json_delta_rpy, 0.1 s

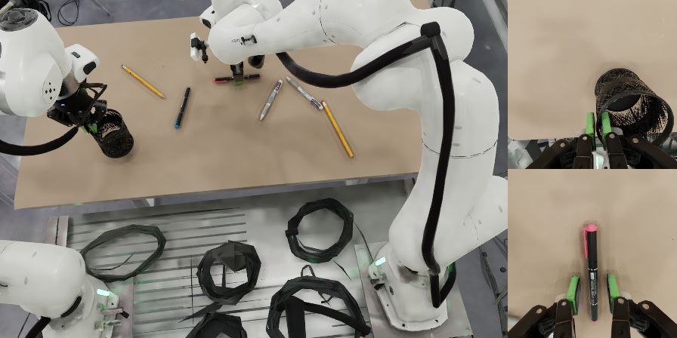R 554 -41 19, 0 0 -100, 100 3 0, 30. L 354 320 127, -1 0 -100, -1 -100 0, 6. Camera -238 -21 1001, 45 -3 -89, -11 -99 -2

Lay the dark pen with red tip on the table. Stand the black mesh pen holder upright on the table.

{"right": {"position": {"x": -4.9, "y": -5.6, "z": 7.5}, "rotation": {"roll": 0.0, "pitch": -0.1, "yaw": 3.7}}, "left": {"position": {"x": -1.1, "y": 1.6, "z": -8.8}, "rotation": {"roll": 0.0, "pitch": -0.2, "yaw": 0.1}, "grip": 0.00}}
